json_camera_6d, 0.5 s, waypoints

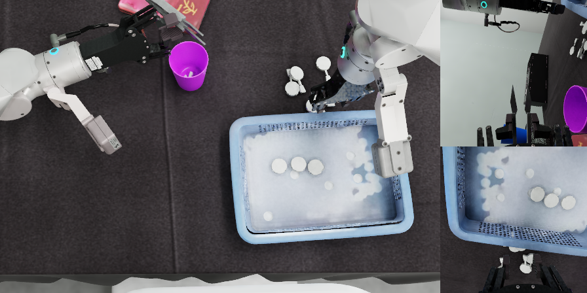R 175 -68 801, -4 25 97, -97 24 -10, 34. L -71 -178 764, 93 -35 4, 10 37 93, 27. Camera 846, 2 -25 -97
{"right": {"position": [0.175, -0.068, 0.801], "rotation": [0.258, 0.939, -0.229, -0.965, 0.241, -0.098], "gripper": 0.034}, "left": {"position": [-0.071, -0.178, 0.764], "rotation": [0.342, 0.861, -0.376, 0.098, 0.366, 0.926], "gripper": 0.027}}

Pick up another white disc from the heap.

{"right": {"position": [0.183, -0.149, 0.849], "rotation": [0.264, 0.937, -0.231, -0.964, 0.251, -0.084], "gripper": 0.033}, "left": {"position": [-0.071, -0.178, 0.764], "rotation": [0.342, 0.861, -0.376, 0.097, 0.366, 0.926], "gripper": 0.024}}
